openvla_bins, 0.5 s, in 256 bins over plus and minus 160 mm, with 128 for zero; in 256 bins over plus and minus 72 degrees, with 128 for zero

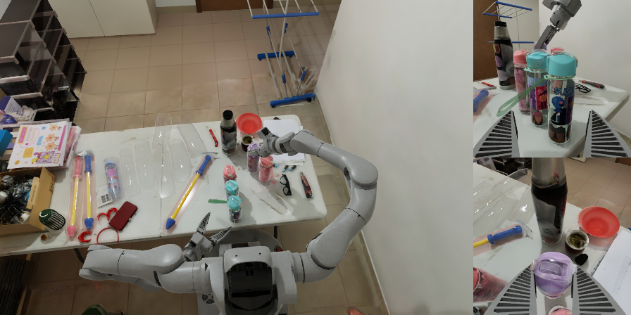R 93 -43 1497, -39 5 92, 76 -55 35, 60. L -82 306 1382, 54 -55 63, 83 47 -31, 115. Camera 1472, -1 -54 -84

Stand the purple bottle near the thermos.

115 124 131 128 129 129 114 128 128 128 128 128 128 244
